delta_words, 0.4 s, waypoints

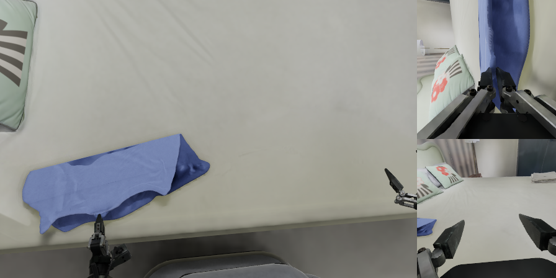R 453 1069 232, -47 25 84, 87 1 49, 88. L -297 1292 121, -14 42 90, 9 91 -41, 9. Camera 1357, 0 97 26, 100 0 0

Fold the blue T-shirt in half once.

L up 2 near 6 tipaway 0 open 31
